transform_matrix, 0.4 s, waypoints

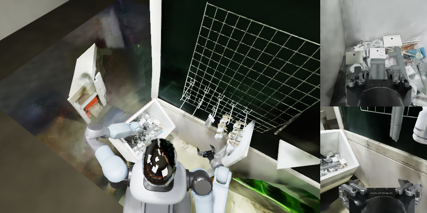R 300 -325 556, 78 23 -58, 27 -96 -2, 104. L 542 168 330, 48 -16 -86, -62 -76 -20, 56. Camera -115 -4 1821, 51 2 -86, 7 -100 1
right matrix: 0.563 0.268 0.782 0.300 0.139 -0.963 0.230 -0.325 0.815 -0.021 -0.579 0.556; gripper: 0.104
left matrix: 0.623 -0.617 0.481 0.542 -0.628 -0.761 -0.163 0.168 0.467 -0.201 -0.861 0.330; gripper: 0.056

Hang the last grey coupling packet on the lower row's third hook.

left matrix: 0.622 -0.621 0.477 0.540 -0.630 -0.759 -0.165 0.166 0.464 -0.198 -0.863 0.325; gripper: 0.057
